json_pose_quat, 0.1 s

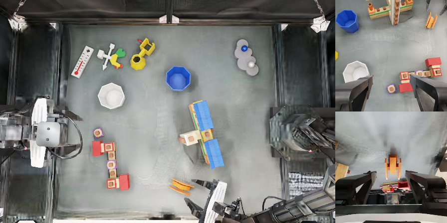R -203 -77 62, 23 60 -77, -93 36 0, 56. L -5 236 271, 0 -57 -82, -100 0 0, 56. Camera -8 10 864, 10 -1 -100, 1 -100 1
{"right": {"position": [-0.203, -0.077, 0.062], "rotation": [0.281, -0.532, 0.775, 0.191], "gripper": 0.056}, "left": {"position": [-0.005, 0.236, 0.271], "rotation": [0.212, 0.674, -0.675, 0.211], "gripper": 0.056}}

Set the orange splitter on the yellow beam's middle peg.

{"right": {"position": [-0.202, -0.060, 0.044], "rotation": [0.277, -0.531, 0.776, 0.198], "gripper": 0.057}, "left": {"position": [-0.005, 0.237, 0.270], "gripper": 0.057}}
